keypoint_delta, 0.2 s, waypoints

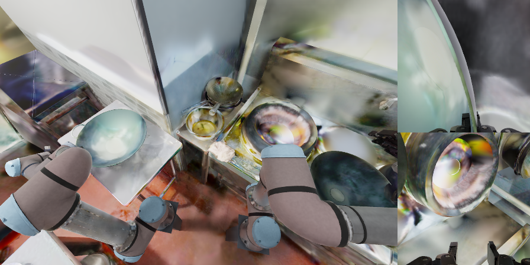R 728 559 353, -2 56 83, -64 -64 42, 38. L -743 888 475, 28 67 68, -70 63 -33, 6. Camera 1027, 0 83 56, 100 0 0

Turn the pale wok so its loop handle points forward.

R500500500497497502503503498 L523499475484497506474503506
